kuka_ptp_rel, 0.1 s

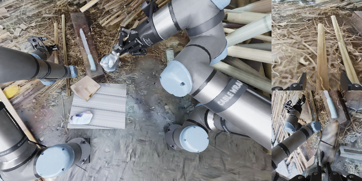R joints -49 -71 -115 -47 117 59, 365 -2 413, 11 71 -70, -11 -69 -72, 11. L joints 93 -45 109 -212 -87 -2, 740 500 63, 84 10 -54, 13 -99 0, 60. Camera 75 -1 765, 33 -11 -94, -13 -99 7

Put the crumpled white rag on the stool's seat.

R: PTP_REL {A1 0.84, A2 0.86, A3 -0.50, A4 0.05, A5 -0.51, A6 0.77}
R: GRIP(0.0)
